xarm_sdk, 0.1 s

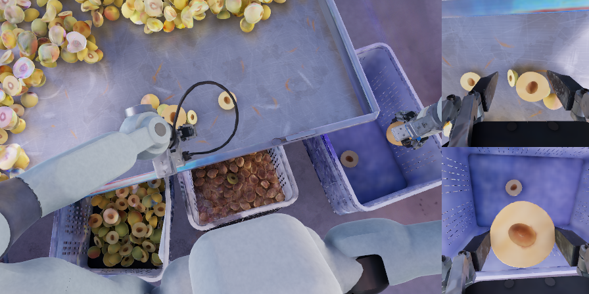R 275 -604 355, 11 -2 -99, 98 16 10, 76. L 402 56 493, 25 -21 -94, 3 98 -21, 66. Camera 84 31 1438, 26 -7 -96, -26 -96 0
right.set_servo_cartesian([274.6, -604.2, 355.2, 174.0, 2.0, 99.2])
right.set_gripper_position(641)
left.set_servo_cartesian([401.7, 56.4, 493.0, -167.3, 14.8, -178.6])
left.set_gripper_position(557)

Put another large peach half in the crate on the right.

right.set_servo_cartesian([276.8, -611.1, 320.3, 173.6, 3.5, 100.6])
right.set_gripper_position(623)
left.set_servo_cartesian([417.2, 34.1, 491.2, -168.0, 16.0, -182.2])
left.set_gripper_position(561)
